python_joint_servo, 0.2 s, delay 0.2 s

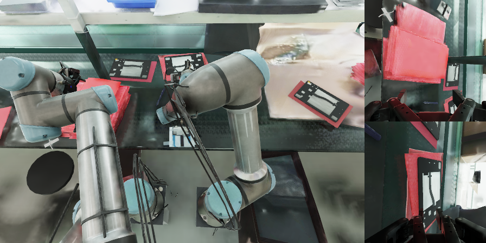R joints -59 -123 -119 21 66 -256, 697 -13 98, 81 1 -59, 58 9 81, 29. L joints 111 -121 122 -120 -99 106, 331 375 341, 50 2 -87, 87 4 50, 88. Camera -117 -23 930, 50 3 -87, 4 -100 -1
right.servo_j([-1.024, -2.139, -2.071, 0.371, 1.152, -4.464])
right.gripper.move(0.029)
left.servo_j([1.937, -2.104, 2.123, -2.086, -1.725, 1.851])
left.gripper.move(0.088)

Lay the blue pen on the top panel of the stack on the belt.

right.servo_j([-0.857, -2.065, -2.106, 0.137, 0.955, -3.807])
